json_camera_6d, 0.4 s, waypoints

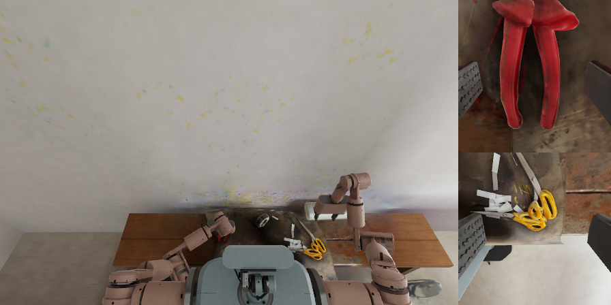R 500 344 1186, 4 68 74, 100 -1 -4, 82. L -33 488 1398, 6 52 85, 98 12 -15, 82. Camera 1408, -3 -66 -75
{"right": {"position": [0.500, 0.344, 1.186], "rotation": [0.020, -0.736, 0.677, 0.999, -0.009, -0.040], "gripper": 0.082}, "left": {"position": [-0.033, 0.488, 1.398], "rotation": [0.178, -0.844, 0.506, 0.982, 0.119, -0.148], "gripper": 0.082}}

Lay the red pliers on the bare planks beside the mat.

{"right": {"position": [0.499, 0.342, 1.187], "rotation": [0.020, -0.737, 0.676, 0.999, -0.009, -0.039], "gripper": 0.082}, "left": {"position": [-0.035, 0.498, 1.414], "rotation": [0.183, -0.844, 0.504, 0.981, 0.124, -0.149], "gripper": 0.082}}
